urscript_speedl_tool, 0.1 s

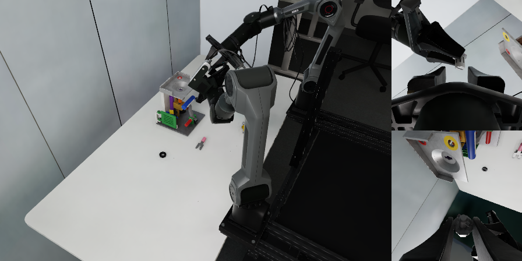R 48 569 952, -73 51 -45, 67 44 -60, 25. L 43 561 893, -15 -2 99, -58 81 -7, 34. Camera 851, 0 69 73, 100 0 0

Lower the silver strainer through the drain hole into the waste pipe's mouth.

speedl(in_tool([0.004, -0.001, -0.004, 0.00, 0.00, 0.00]), a=5) # right
rq_move(255) # right
speedl(in_tool([0.000, 0.000, 0.000, 0.00, 0.00, 0.00]), a=5) # left
rq_move(169) # left
